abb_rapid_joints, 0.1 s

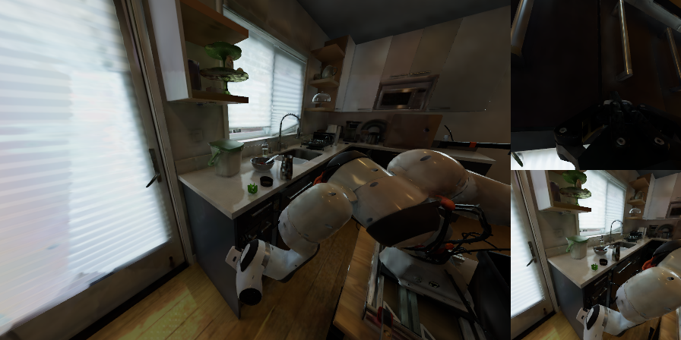R joints 67 69 -27 -93 -65 127 46, 590 257 -209, 71 -62 -32, -41 0 -91, 0. Camera 159 659 413, 63 -69 -36, -74 -68 1
MoveAbsJ [66.9,68.9,-26.8,-93.3,-64.7,127.1,46.2], vmax, fine, tool0;
g_MoveTo 0.0;

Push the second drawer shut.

MoveAbsJ [68.8,65.8,-26.0,-97.8,-64.2,126.2,47.7], vmax, fine, tool0;
